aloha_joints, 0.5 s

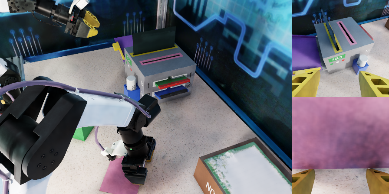R joints 29 111 71 -45 15 -111, 337 -165 14, 20 -19 -96, 63 77 -2, 65. L joints 5 56 50 -21 24 12, 330 264 261, 84 -34 -43, -38 -93 0, 49. Camera 160 -514 658, 32 67 -67, 91 -41 3
[0.089, 0.984, 0.870, -0.365, 0.426, 0.204, 0.53, 0.510, 1.938, 1.238, -0.790, 0.270, -1.941, 0.70]

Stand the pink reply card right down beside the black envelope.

[0.032, 1.063, 0.875, -0.304, 0.475, 0.368, 0.54, 0.505, 1.911, 1.279, -0.855, 0.265, -1.882, 0.71]
